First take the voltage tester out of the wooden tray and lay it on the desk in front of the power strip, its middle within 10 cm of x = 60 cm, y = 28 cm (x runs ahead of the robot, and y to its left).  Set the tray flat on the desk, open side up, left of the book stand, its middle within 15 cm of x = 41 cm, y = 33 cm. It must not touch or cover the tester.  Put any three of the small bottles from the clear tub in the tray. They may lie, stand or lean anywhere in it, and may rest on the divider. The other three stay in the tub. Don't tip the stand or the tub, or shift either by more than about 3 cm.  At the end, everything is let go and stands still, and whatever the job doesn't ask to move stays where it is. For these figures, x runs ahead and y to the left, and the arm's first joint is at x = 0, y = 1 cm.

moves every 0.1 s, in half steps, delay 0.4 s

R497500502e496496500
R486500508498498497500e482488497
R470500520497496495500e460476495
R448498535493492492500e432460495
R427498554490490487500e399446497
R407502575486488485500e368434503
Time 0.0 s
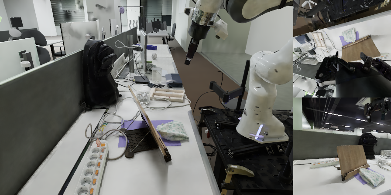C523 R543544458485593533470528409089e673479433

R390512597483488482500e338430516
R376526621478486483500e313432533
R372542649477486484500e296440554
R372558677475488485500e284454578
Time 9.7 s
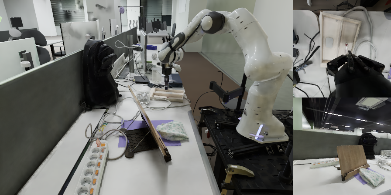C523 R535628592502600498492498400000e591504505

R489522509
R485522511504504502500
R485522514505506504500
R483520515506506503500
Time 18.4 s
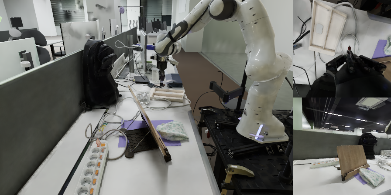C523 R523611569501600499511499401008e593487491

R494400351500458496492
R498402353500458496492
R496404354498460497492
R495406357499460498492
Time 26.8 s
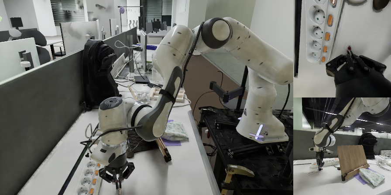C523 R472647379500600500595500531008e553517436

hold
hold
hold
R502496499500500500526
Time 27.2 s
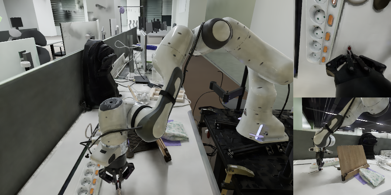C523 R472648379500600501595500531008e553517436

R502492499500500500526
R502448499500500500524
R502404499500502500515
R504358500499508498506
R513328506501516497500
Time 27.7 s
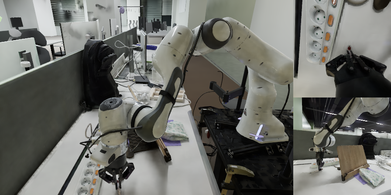C523 R472648379500600501595500531014e553517436

R523316512501522495500
R535318517502524492500
R545326529502524492500
R550334542502524492500
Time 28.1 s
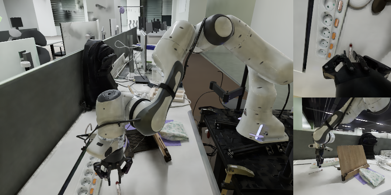C523 R468637377497600499596503529034e555513437

R557346566502524492500
R563354584500524493500
R570370605500524493500
R576382618500524493500
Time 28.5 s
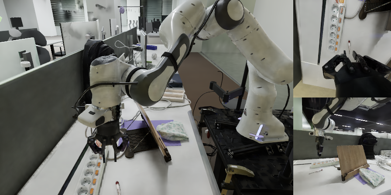C523 R467611378497600500598503518034e562500439

R580394629502524492500
R583404634502522492500
R585408633500520493500
R585410633500520493500
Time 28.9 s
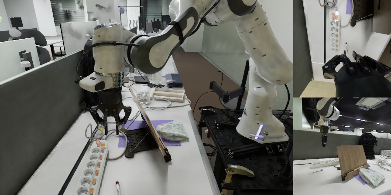C523 R469590389497600499600503505034e572487443

R585410631499518494500
R584410629500518496500
R582412628500518496500
R581412627500518496500
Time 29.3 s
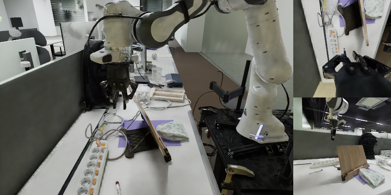C523 R474575408498600500600502491034e585477447

R580414625499518494500
R578414621497518495500
R563442581497512495500
R550468538495504496500
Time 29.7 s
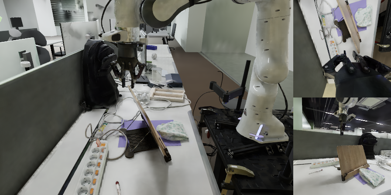C523 R481560431498600501597502477034e599470447

R539492503495498496500
R534504487494494494500
R531506486494494494500
R529504486494494494500
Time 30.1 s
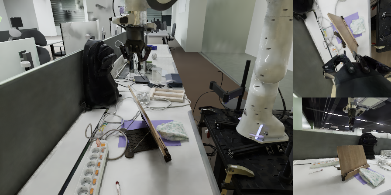C523 R486549447498600503594503467034e607467446

R524502490496496498500
R516498495
R509498499
R504498502
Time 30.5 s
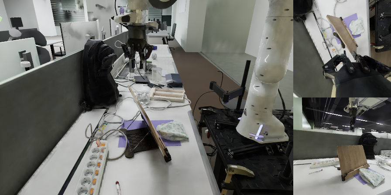C523 R489549447499600501595501468034e608467446

hold
hold
R496502500
R496502500
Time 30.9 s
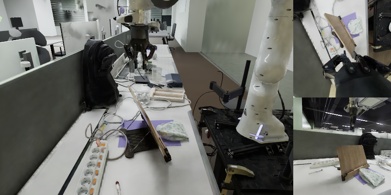C523 R491549446500600501595500469034e610466445

R495502499
R495502499
R495502499
R495502499
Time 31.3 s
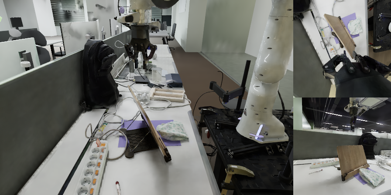C523 R491549446500600501595500469034e611466445

R496502500
R496500500
R496500500
R496500500
R496500500
R496498500
R496498500
R496498500
R489502513498504501500e491502508
R472512556496516500500e473506525
R450530621491534501500e449516551
R431556703486556504500e421528583
R426590782483578503500e399546617
R444580722487562501500e417540597
R460604762486572499500e413558618
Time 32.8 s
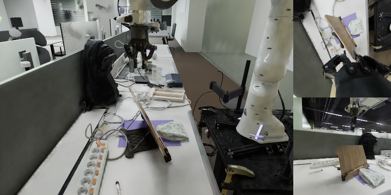C523 R490550450499600500594501466034e609467447

R486630802490584499500e416576634
R494598732493568500500e438562603
R535632790495578496500e444582626
R526594691498554497500e460562586
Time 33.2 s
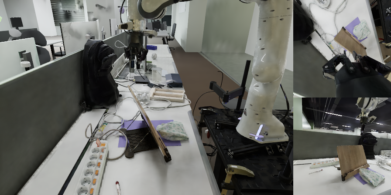C523 R482560488496600494579500438034e599471460

R567626746499568494500e466584608
R617658788502580492500e474604626
R599626729504564491500e481586599
R640652745505568488500e490604610
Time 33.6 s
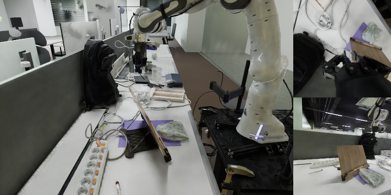C523 R486578529493599492551496414034e591480477

R586602651504546491500e490576571
R616614664507552489500e497584574
R637616663509552488500e505588571
R649614656510552485500e510588568
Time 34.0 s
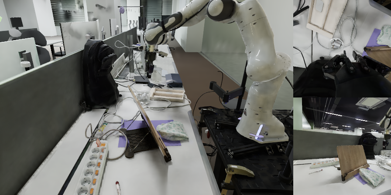C523 R503598568493600494519495402034e589491493

R623594620506540487500e511574554
R566556570504524491500e503550533
R515522530505512493500
R487498510504504495500
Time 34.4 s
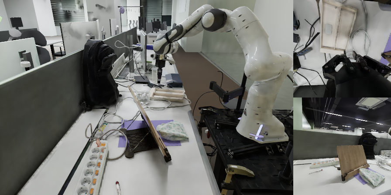C523 R523616593496600497493497400034e590503504

R482490501504502495500
R490492499504502495500
R497496499503502494500
R502498499503502494500
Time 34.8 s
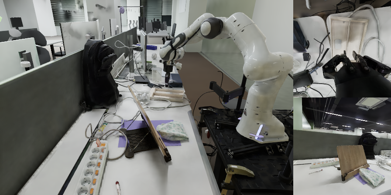C523 R537626604498600498480498402034e593511511

R504498500501500495500
R504500500
R506500499
R506500499
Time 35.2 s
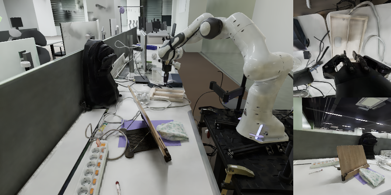C523 R535625604499600500479499402034e592511510

R503500498
hold
hold
hold
